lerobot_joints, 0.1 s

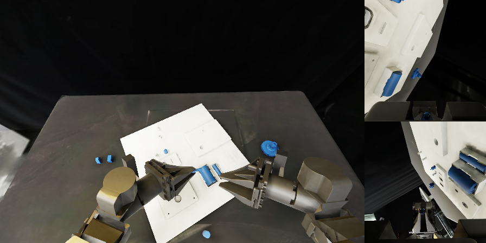R joints 2 68 23 15 -52 91, 257 -81 146, 51 80 -31, -52 0 -85, 27. L joints -23 83 27 34 27 -103, 291 -2 131, 58 -75 -33, 50 0 87, 10. Camera 173 26 553, 56 -3 -83, -7 -100 -1
{"right_j1.pos": 1.9, "right_j2.pos": 68.2, "right_j3.pos": 22.8, "right_j4.pos": 15.3, "right_j5.pos": -52.1, "right_j6.pos": 91.4, "right_grip.pos": 37, "left_j1.pos": -23.3, "left_j2.pos": 82.6, "left_j3.pos": 26.6, "left_j4.pos": 34.0, "left_j5.pos": 27.2, "left_j6.pos": -103.0, "left_grip.pos": 14}

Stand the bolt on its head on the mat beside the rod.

{"right_j1.pos": 2.3, "right_j2.pos": 67.9, "right_j3.pos": 23.0, "right_j4.pos": 15.9, "right_j5.pos": -51.6, "right_j6.pos": 91.8, "right_grip.pos": 38, "left_j1.pos": -23.3, "left_j2.pos": 82.2, "left_j3.pos": 25.6, "left_j4.pos": 34.5, "left_j5.pos": 26.6, "left_j6.pos": -103.1, "left_grip.pos": 0}
